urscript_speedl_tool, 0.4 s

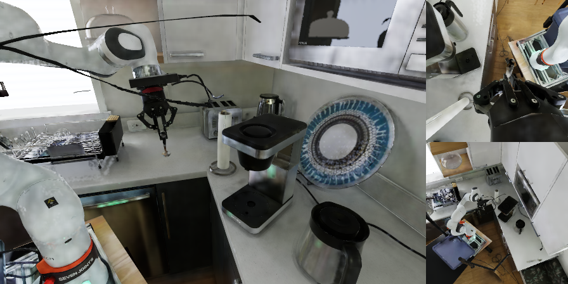R -168 281 624, 21 91 -36, -94 8 -34, 15. Camera 601, -1 44 90, 100 2 0

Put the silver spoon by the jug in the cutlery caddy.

speedl(in_tool([-0.103, 0.025, -0.061, 0.01, 0.08, -0.15]), a=5)
rq_move(254)
